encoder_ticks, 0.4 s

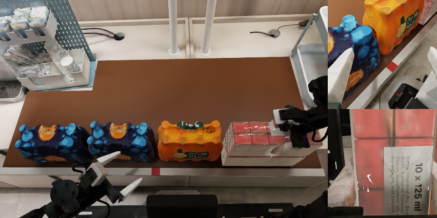R joints -10 104 -86 79 30 -101, 240 -285 211, 0 50 -87, 100 -3 -1, 71. L joints -47 56 -12 -25 -3 -1, 156 146 236, 61 -72 -33, -76 -65 -1, 98. Camera -23 3 908, 47 4 -88, -1 -100 -6
1931,3235,1068,2952,2386,904,71,1510,2681,1915,1759,2017,2041,98

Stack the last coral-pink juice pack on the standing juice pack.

1928,3223,1102,2919,2387,912,30,1510,2681,1915,1759,2017,2041,98
